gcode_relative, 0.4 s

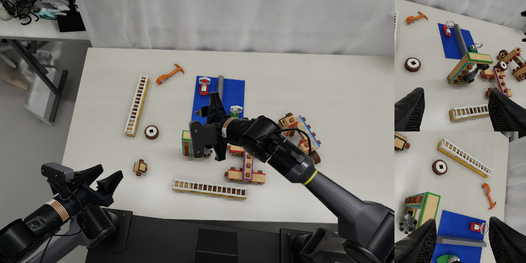R 259 45 313, 42 52 -74, 78 22 59, 51. L 108 259 295, 76 -44 -48, -24 -88 42, 62. Camera -38 35 950, 39 3 -92, 11 -99 2

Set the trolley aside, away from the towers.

T1 G91 G1 X-7.9 Y-8.2 Z-39.8 A-11.0 B-4.7 C4.3 S51.4
T2 G91 G1 X0.0 Y0.0 Z0.0 A0.0 B0.0 C0.0 S62.9
